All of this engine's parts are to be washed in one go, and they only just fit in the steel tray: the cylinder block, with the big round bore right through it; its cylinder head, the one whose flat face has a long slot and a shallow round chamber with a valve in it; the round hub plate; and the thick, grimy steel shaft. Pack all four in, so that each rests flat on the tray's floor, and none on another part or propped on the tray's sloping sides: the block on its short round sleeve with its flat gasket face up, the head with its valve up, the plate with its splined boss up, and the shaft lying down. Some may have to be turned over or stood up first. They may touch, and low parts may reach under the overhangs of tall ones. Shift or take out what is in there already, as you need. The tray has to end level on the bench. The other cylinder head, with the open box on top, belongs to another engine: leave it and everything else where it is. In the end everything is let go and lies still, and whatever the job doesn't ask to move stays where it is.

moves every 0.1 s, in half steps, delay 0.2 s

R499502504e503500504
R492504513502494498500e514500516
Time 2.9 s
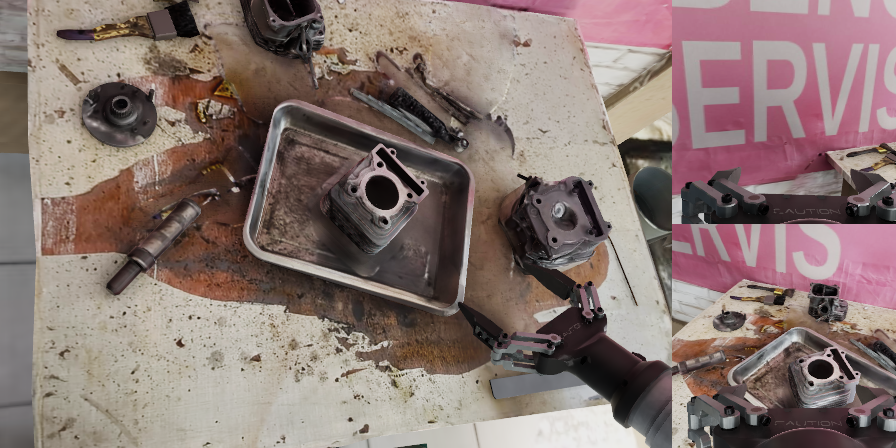C560 R601651309457557570585500552101e623617168 L414649312516525596599499484101e410651151

R481510527503484495500e529498536
R473516540503478494500e542496555
R466522549503474492500e548494572
R457528554504466487500e552490588
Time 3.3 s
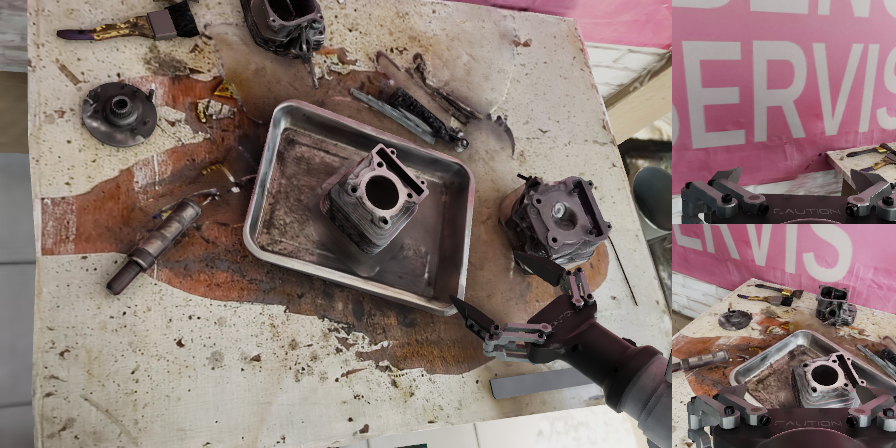C560 R599653313454557568581497558101e627616174 L414649312516525596599499484101e410651151

R450536559506462485500e555484606
R444542560506458483500e550478618
R439550557503452477500e544472633
R439554555502450473500e536464644
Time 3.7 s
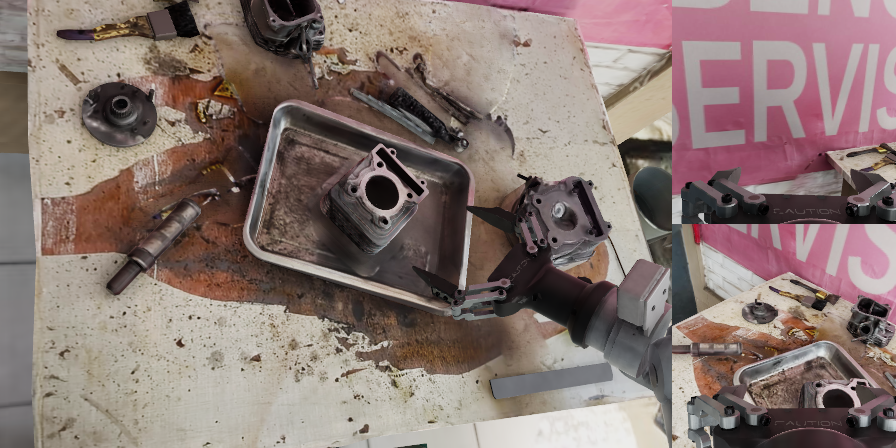C560 R588659324443560557562486577101e637613193 L414649312516525596599499484101e410651151

R442558550504448471500e522454648
R451562543504444467500e508446650
R465562539501444464500e493440652
R479560537501444460500e478436646
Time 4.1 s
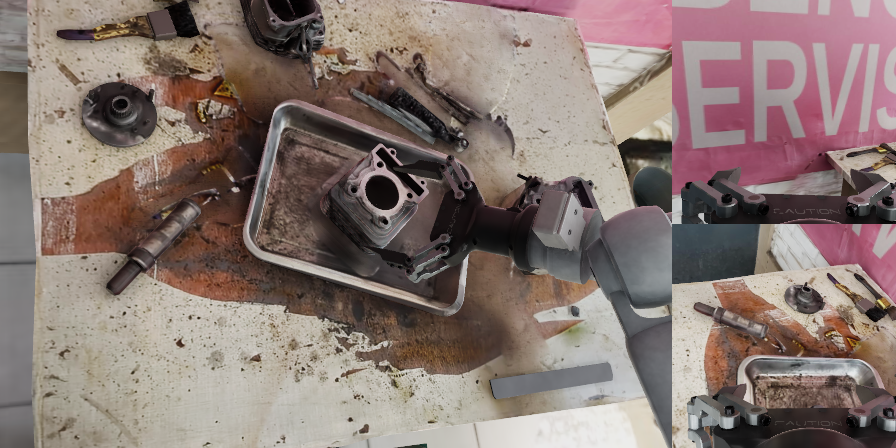C560 R575670334438570535524474594101e643605222 L414649312516525596599499484101e410651151

R492556533500446458500e462430638
R511540537502448455500e450424624
R524528539502450455500e443428613
R534518542502454455500e435432598
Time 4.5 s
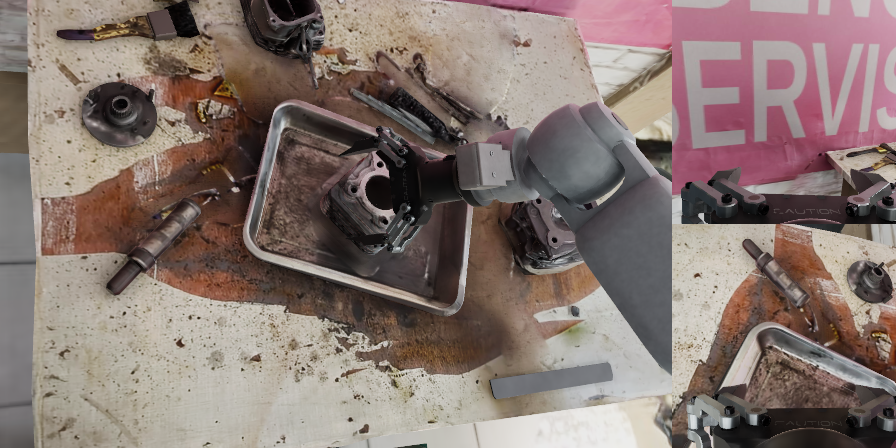C560 R571683341452587512476474593101e638591252 L414649312516525596599499484101e410651151

R542504543502458457500e433436584
R544494542501462462500e435442569
R542486541501470466500e439452555
R535482536502478471500e449462541
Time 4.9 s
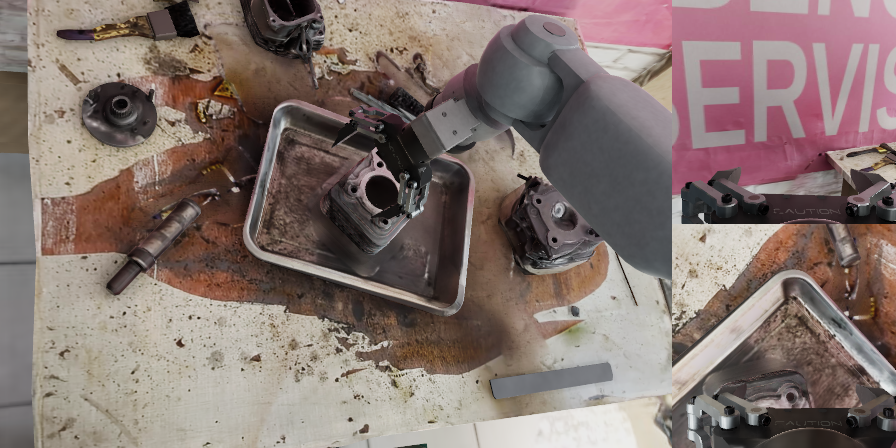C560 R577686348479598501439486578101e625578272 L414649312516525596599499484101e410651151

R526482527501484480500e461472527
R519490518500490488500e476484517
R509496509499496494500e489494508
R505498503
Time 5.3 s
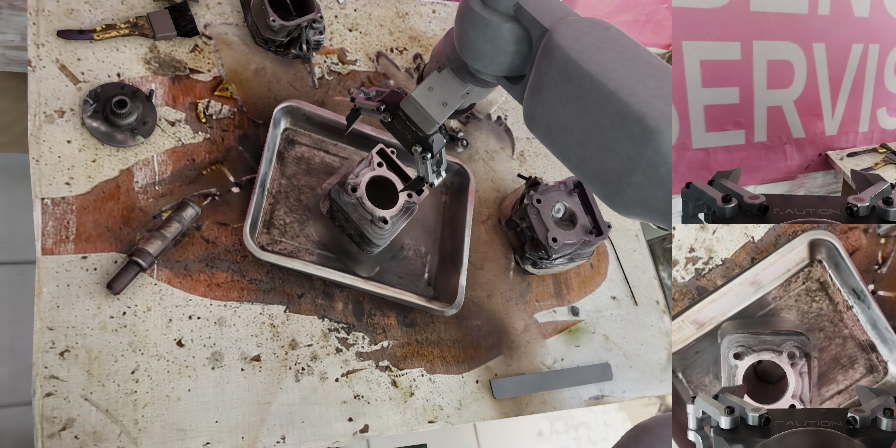C560 R583683354497600500426498567101e616570279 L414649312516525596599499484101e410651151

hold
hold
hold
R498520500500498500460
R496540501500496500460
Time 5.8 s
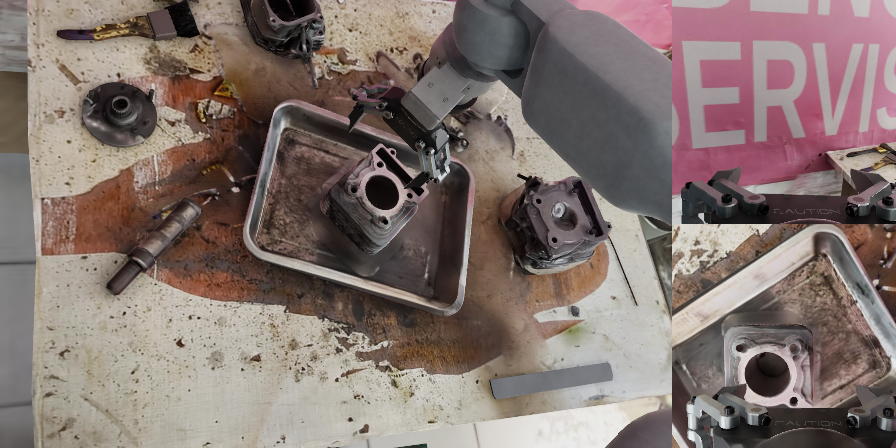C560 R584683355499600499426500567101e614570281 L414649312516525596599499484101e410651151

R498546498500496500460
R500542498500498500478
R502524498500500498490
R504522499
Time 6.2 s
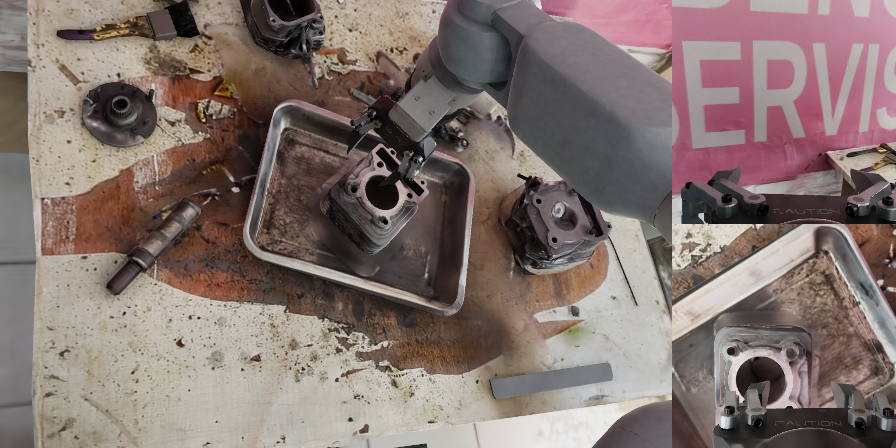C560 R583689355498600500424499565056e614572282 L414649312516525596599499484101e410651151

R500522502
R502524500
R502514500
R502512500
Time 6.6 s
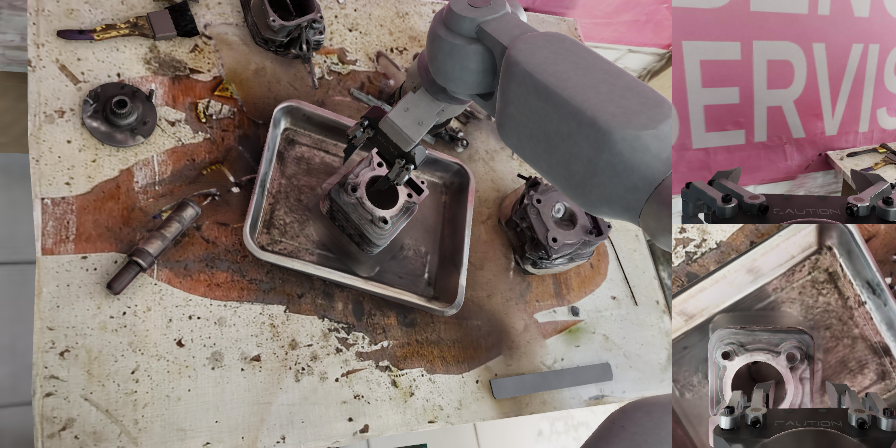C560 R583694355499600500424499565050e613574284 L414649312516525596599499484101e410651151

R502512502
R502512500
R502512500
R502512500
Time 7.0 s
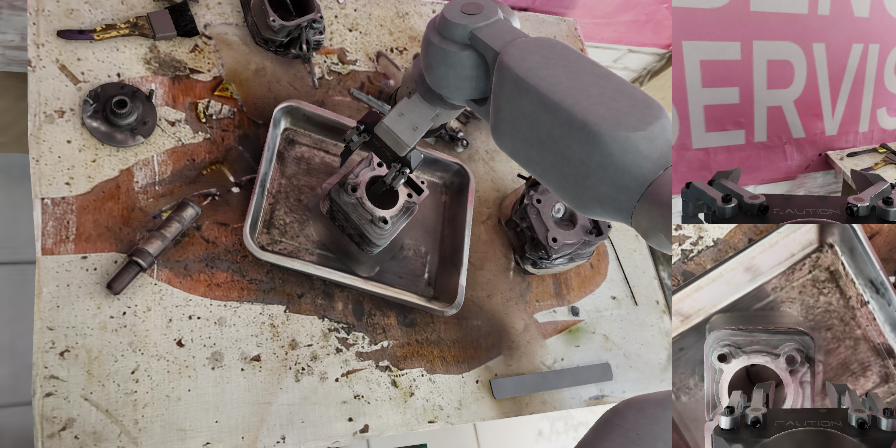C560 R583697355499600500424499565050e612575285 L414649312516525596599499484101e410651151

R504512499
R504510501
R502506502500500500460
R502502502500500500460
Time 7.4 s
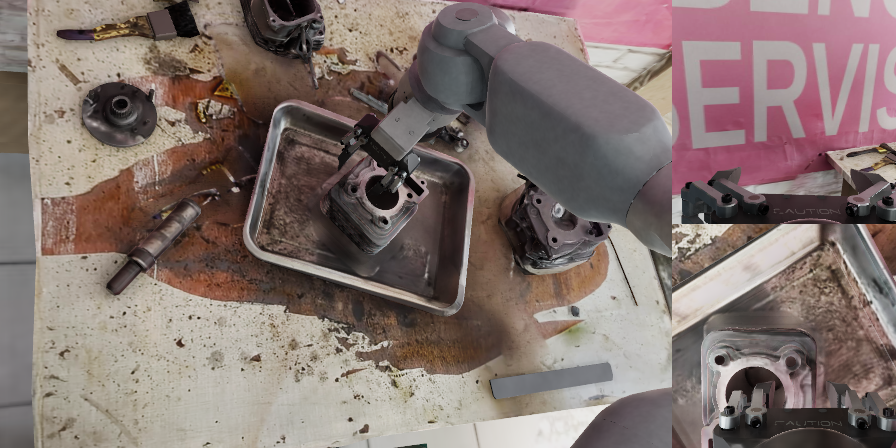C560 R583699355499600500424499565050e612576285 L414649312516525596599499484101e410651151

R502500502500500500462
R500500502500500500471
R500500502500500500471
R500500500500500500471
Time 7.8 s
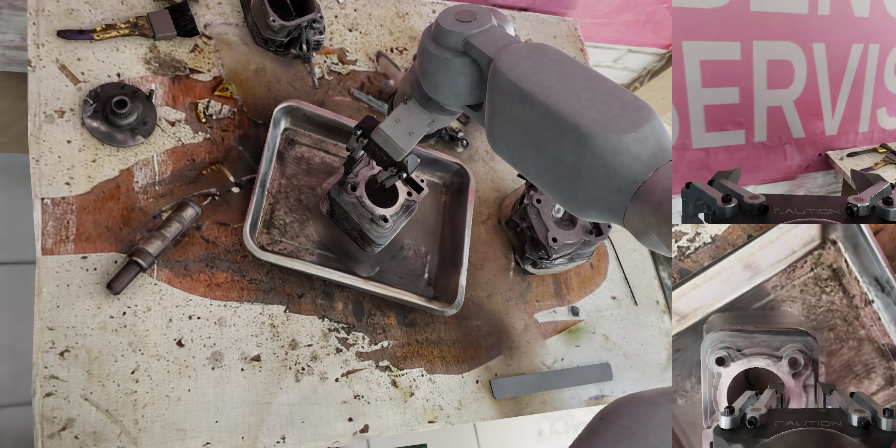C560 R583699355499600499424499565029e612576285 L414649312516525596599499484101e410651151

R500500500
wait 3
R500454500
R500410500
R498424512
R494466515
R498494500
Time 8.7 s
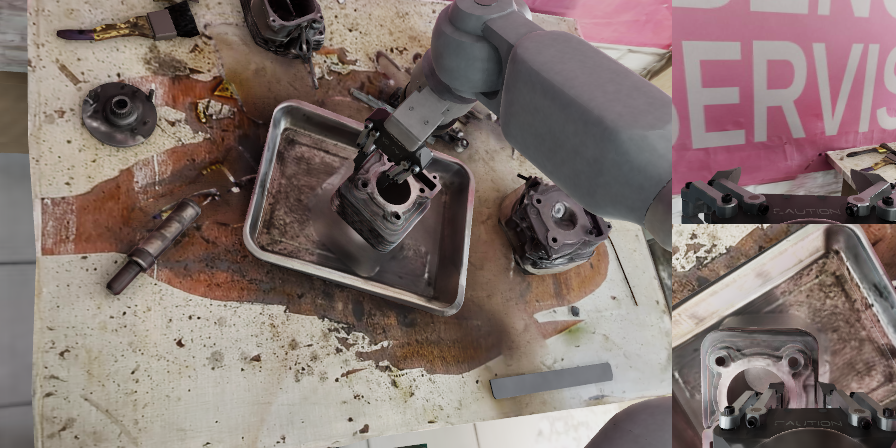C560 R584691354499600498424501565029e613573283 L414649312516525596599499484101e410651151

R498494500
R498492502
R499492504
R499494504
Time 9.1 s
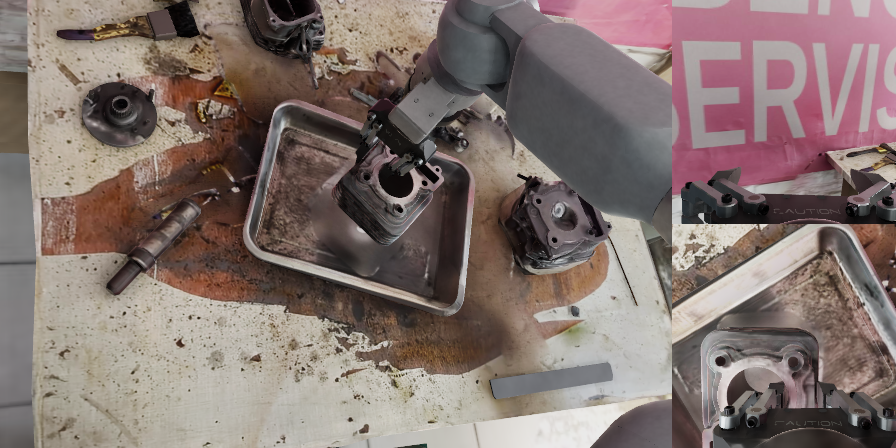C560 R584689355499600499424500565029e614572282 L414649312516525596599499484101e410651151

R498496502
hold
hold
hold
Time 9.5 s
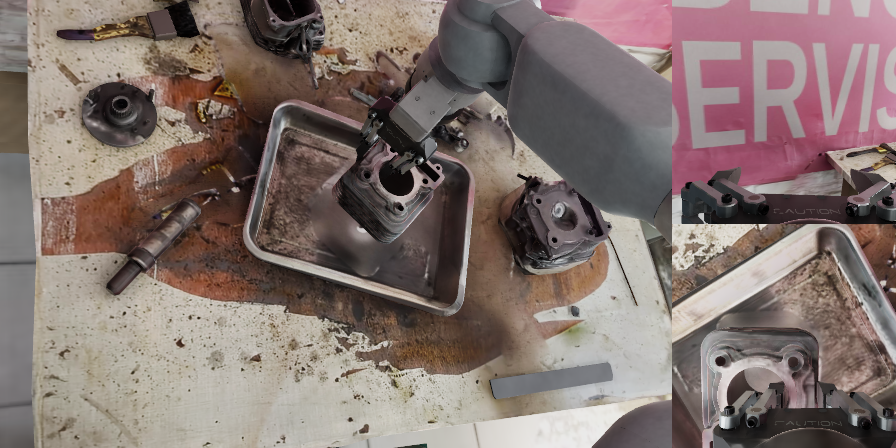C560 R583688355499600499424500565029e614572282 L414649312516525596599499484101e410651151

R494500501500502502490e498498500
R482502500501510504490e494494503
R466502499501522506490e485486506
R451502497499530508490e477478509
R445502497499536510490e471474512
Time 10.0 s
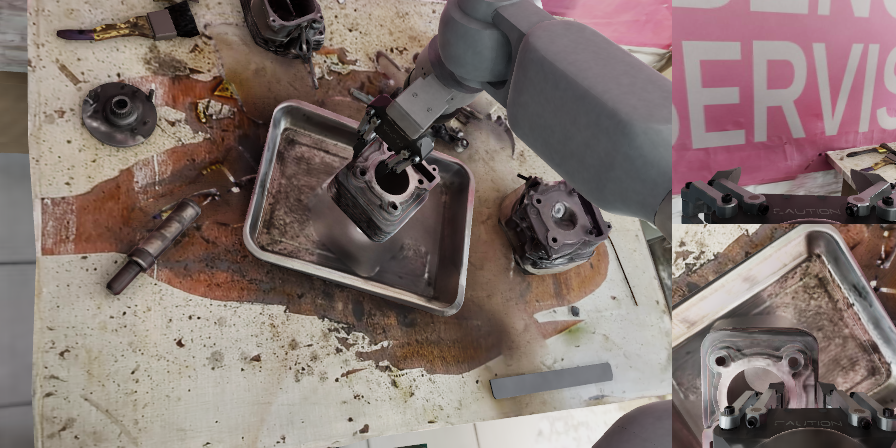C560 R581688355496600500429497570029e613571283 L414649312516525596599499484101e410651151

R451502499499544508490e469470510
R461502497499550504490e465466511
R473502496498554500490e461464509
R489500493495554497490e461464507
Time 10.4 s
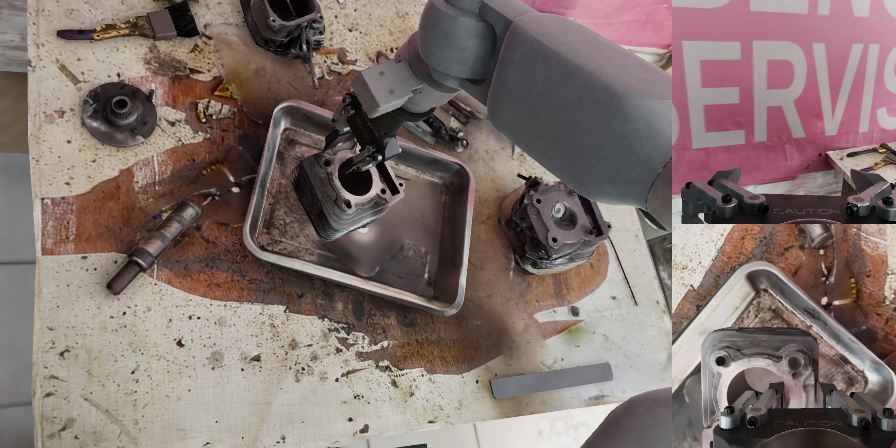C560 R570688355489599502454493589029e607566285 L414649312516525596599499484101e410651151

R503500490495554493490e462466505
R513500488495552491490e464468503
R518500481495544491490e468472502
R524500483496538488490e474476500
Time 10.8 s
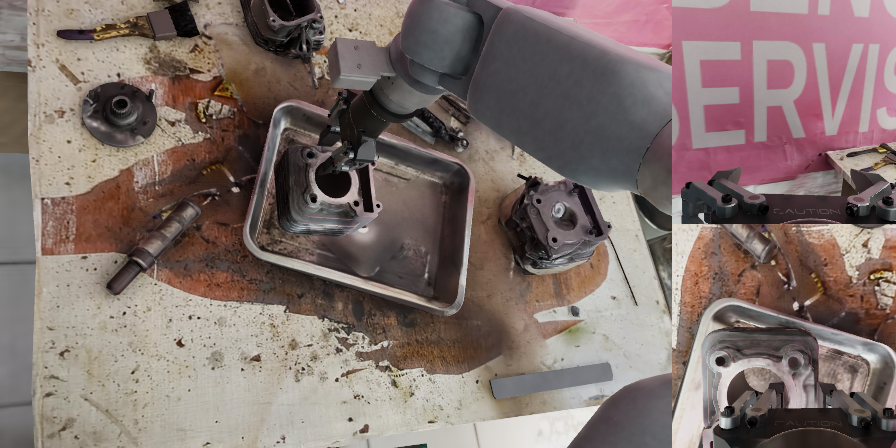C560 R567688354492600503494497600029e600559286 L414649312516525596599499484101e410651151

R522500485497528490490e478482501
R513500488497516494490e486490500
R507500495497506496490e494496501
R504502497
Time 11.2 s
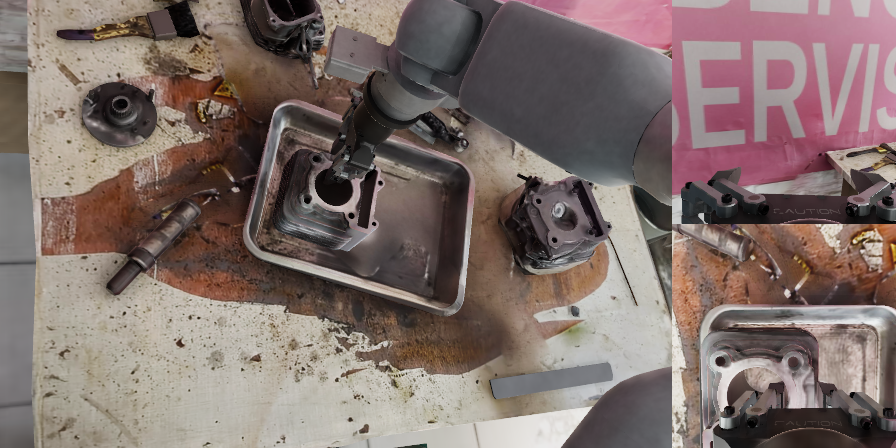C560 R570688351498600501519499598029e595554286 L414649312516525596599499484101e410651151

R504502499
R504502501
R504502501
R504502499
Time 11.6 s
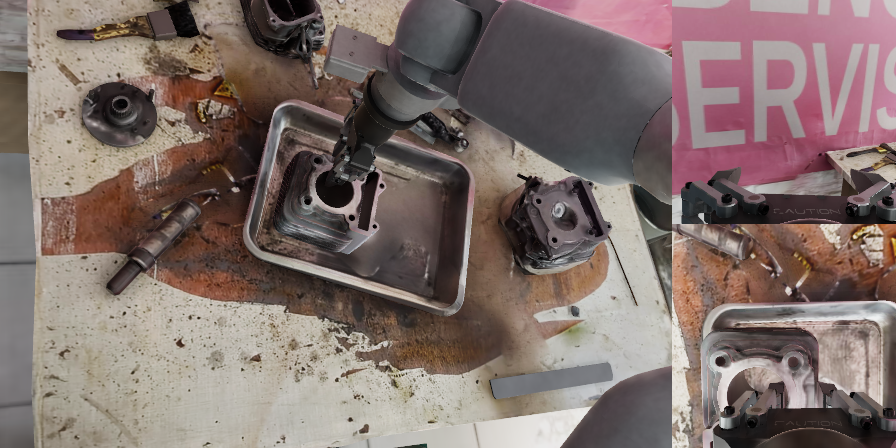C560 R570688350499600501521500598029e594554286 L414649312516525596599499484101e410651151

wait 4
R500520498
R499534496
R497532494
R494524499
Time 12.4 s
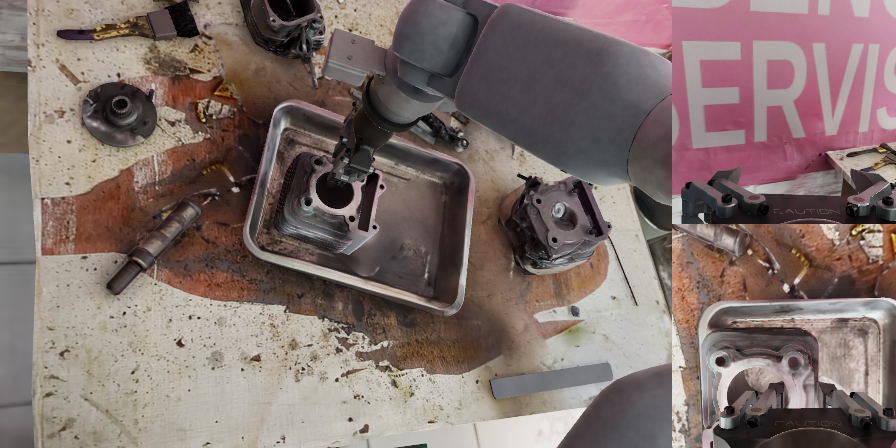C560 R571690350500600501521499598029e594555287 L414649312516525596599499484101e410651151

R494520501e487504510
R498518500e485502510
R502514502
R502512502
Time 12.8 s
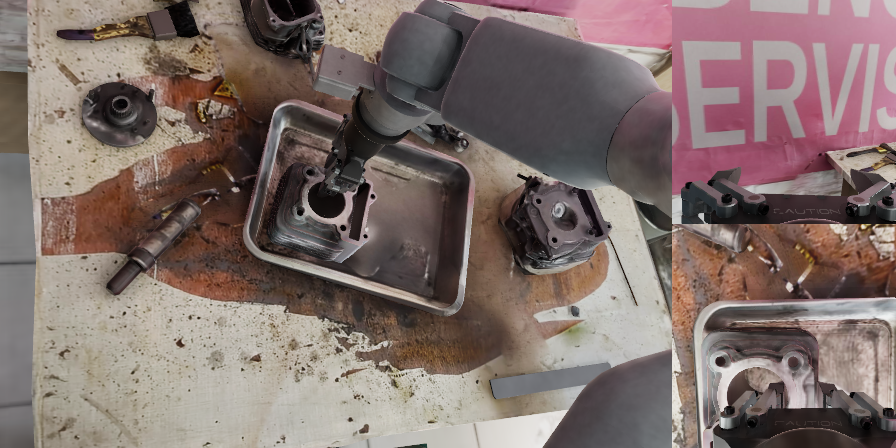C560 R570695350499600501520500598029e593557290 L414649312516525596599499484101e410651151

R498508502
R498506500
R496508503
R496508501
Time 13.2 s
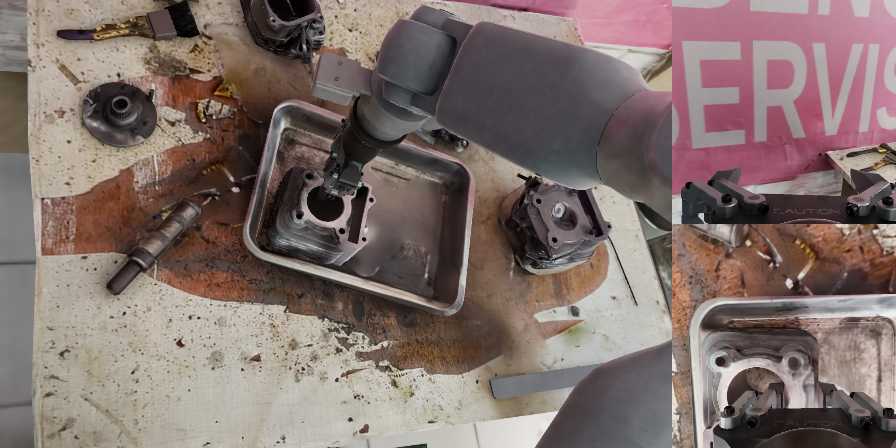C560 R571698350500600500521500598029e592558291 L414649312516525596599499484101e410651151

R496508501
R496504503e490498503
Re490496501
hold
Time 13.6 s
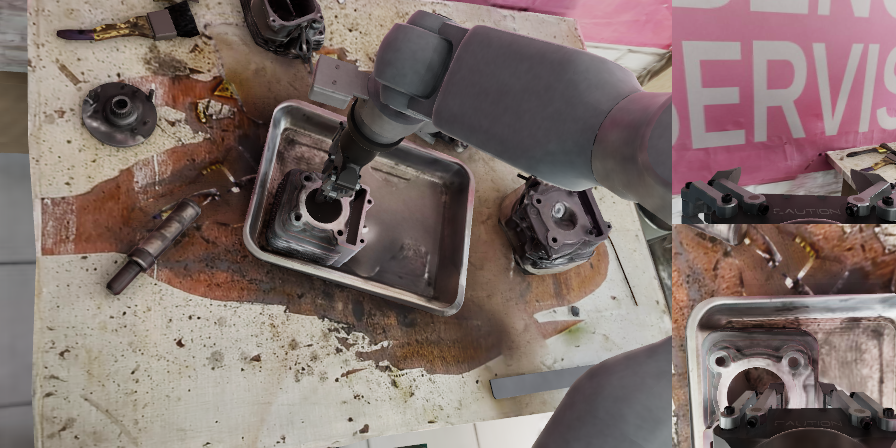C560 R571699350500600500521500598029e592559291 L414649312516525596599499484101e410651151

hold
hold
R500498502502500500514
R500498500502500500512
R500500498500500500510
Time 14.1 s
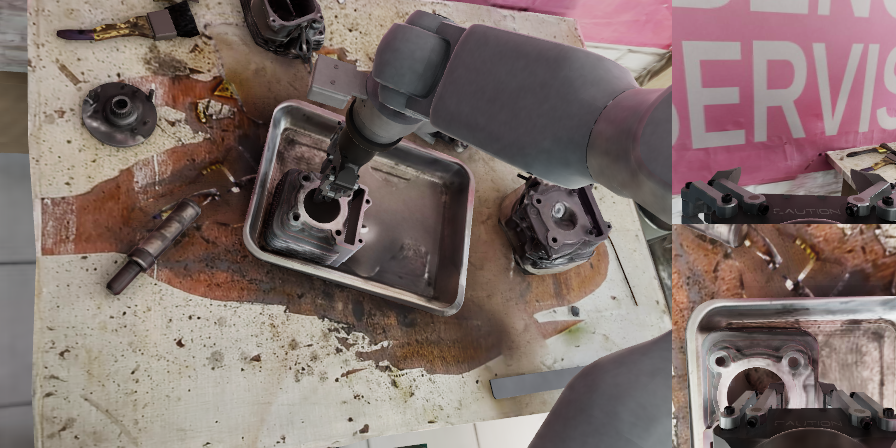C560 R570699350500600501520499598029e590559292 L414649312516525596599499484101e410651151

R501508490
R501506492
R499504496
R501502496
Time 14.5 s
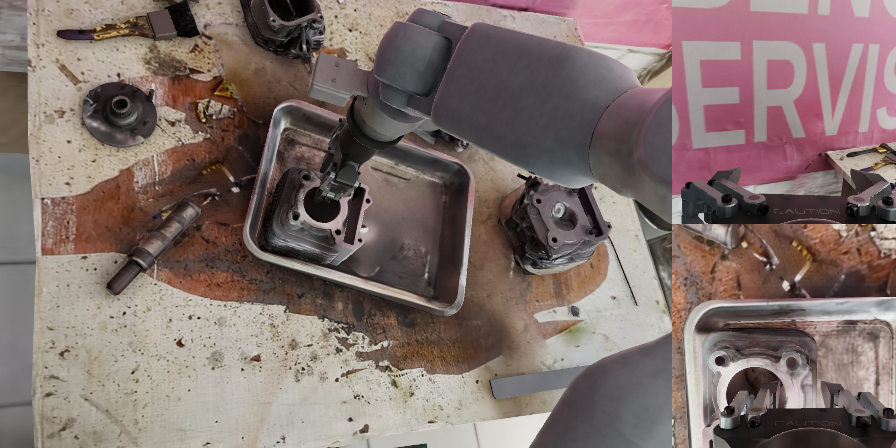C560 R570699351499600501520499598040e591558291 L414649312516525596599499484101e410651151

R502484498
R502464500
R501446504
R500440502
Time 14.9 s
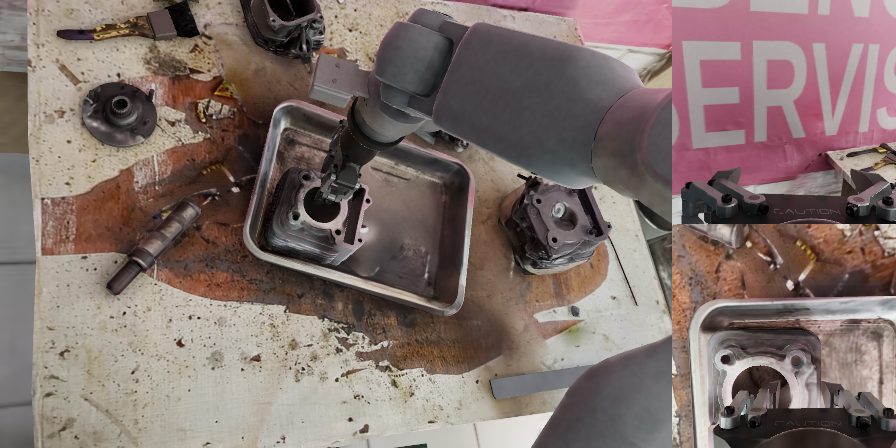C560 R570697350499600501521499598040e591557291 L414649312516525596599499484101e410651151

R500444502
R500450502
R500470502
R500490502
